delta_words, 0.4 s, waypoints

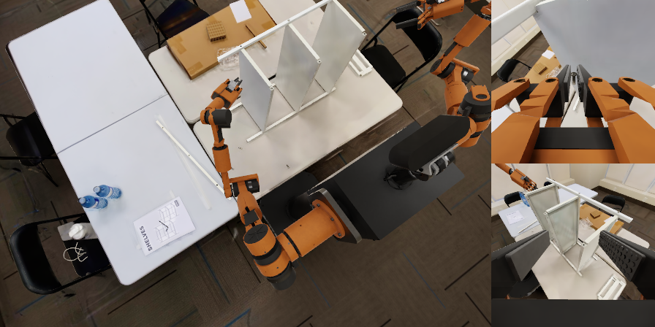R 580 768 773, -81 57 14, 17 0 98, 70. L -36 950 617, 32 54 78, 83 24 -51, 10. Camera 1400, 0 97 25, 100 0 0

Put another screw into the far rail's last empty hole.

R open 2 L right 5 up 118 away 71 tipaway 12 ccw 10 tipright 13 close 6
